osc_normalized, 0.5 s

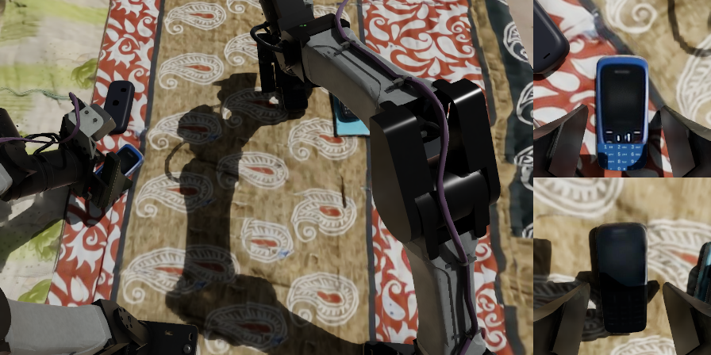R 491 3 22, 54 6 -84, 15 -99 3, 75. L 287 323 20, 56 -43 -71, -60 -80 1, 75. Camera 57 -2 646, 35 6 -94, 8 -100 -4

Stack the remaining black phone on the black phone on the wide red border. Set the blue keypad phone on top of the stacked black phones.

[-0.003, -0.005, -0.004, -0.001, 0.004, 0.000, -0.62, -0.002, -0.002, 0.001, 0.000, 0.000, 0.000, -0.65]
